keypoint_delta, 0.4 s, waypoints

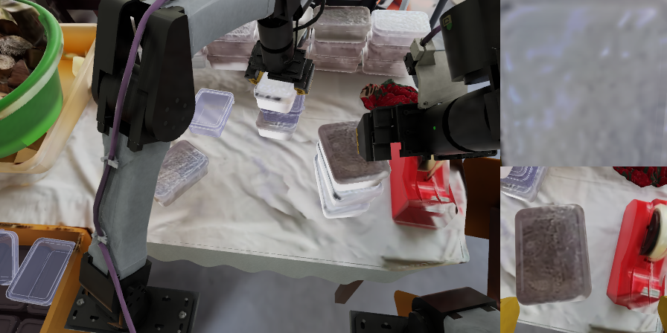R 199 347 290, -3 82 57, 100 1 5, 93. L 40 445 528, 9 96 26, 94 1 -35, 72. Camera 566, -4 81 58, 100 5 0

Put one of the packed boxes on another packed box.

R500500500496499500505499500 L456458472495499500519501502
